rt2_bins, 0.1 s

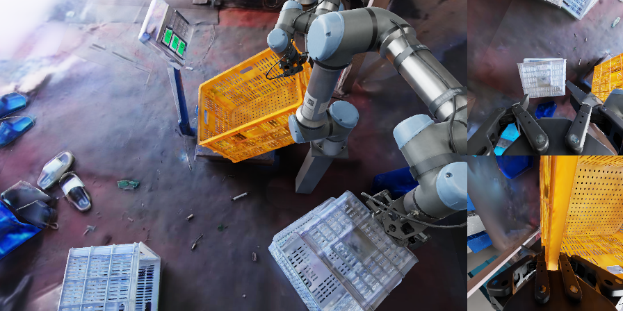R 153 -17 688, -42 -37 -83, 86 12 -49, 22. L -6 786 956, 0 0 -100, 60 -80 0, 88. Camera 381 1008 1749, 3 -45 -89, -100 -7 0

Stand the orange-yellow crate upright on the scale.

0 124 128 125 128 126 128 255 128 128 128 128 128 128 0
